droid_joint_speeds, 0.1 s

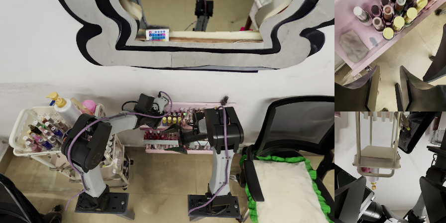R joints 8 121 51 -15 -61 89, 284 -27 109, -7 87 -48, -99 -13 -11, 87. L joints -25 105 59 -4 10 11, 380 26 128, 50 -43 -75, -64 -76 1, 33. Camera -97 -41 950, 55 1 -83, 3 -100 0

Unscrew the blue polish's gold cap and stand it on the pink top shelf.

[0.05, 0.06, -0.14, 0.49, -0.05, 0.38, 0.00, -0.01, 0.14, 0.07, 0.09, -0.01, 0.00, 0.63]
